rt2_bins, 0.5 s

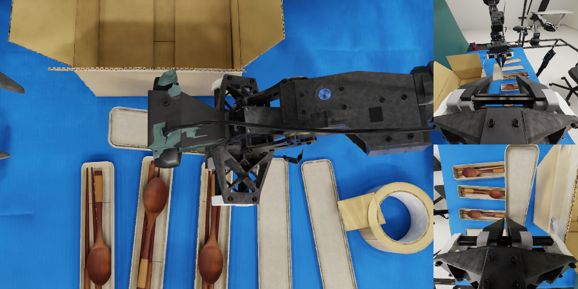R -32 11 152, -2 38 -92, 100 2 -1, 2. L -33 210 310, -11 -93 -34, -99 12 -1, 60. Camera -135 12 681, 21 -2 -98, 1 -100 2

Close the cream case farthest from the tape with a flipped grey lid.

0 127 114 164 172 131 132 255 128 128 128 128 128 128 0
